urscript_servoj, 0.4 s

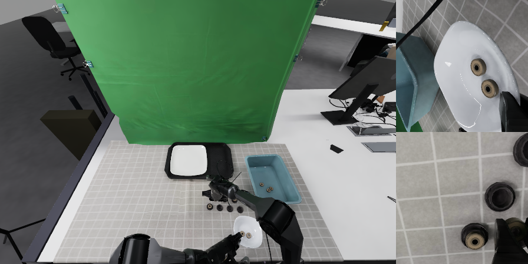R joints 42 113 -79 -8 56 52, 302 -50 49, 11 -3 -99, -9 -100 3, 21. L joints -88 101 -50 96 22 -26, 106 -124 85, 40 -64 -66, -37 55 -75, 3. Camera -48 33 923, 69 1 -72, 0 -100 -2
servoj([0.7292, 1.9671, -1.3730, -0.1315, 0.9845, 0.9054]) # right
rq_move(202) # right
servoj([-1.5321, 1.7666, -0.8784, 1.6699, 0.3760, -0.4526]) # left
rq_move(246) # left

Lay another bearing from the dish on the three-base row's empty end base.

servoj([0.7244, 1.9802, -1.4229, -0.1286, 1.0112, 0.8936]) # right
rq_move(237) # right
servoj([-1.5321, 1.7672, -0.8770, 1.6698, 0.3761, -0.4541]) # left
rq_move(255) # left
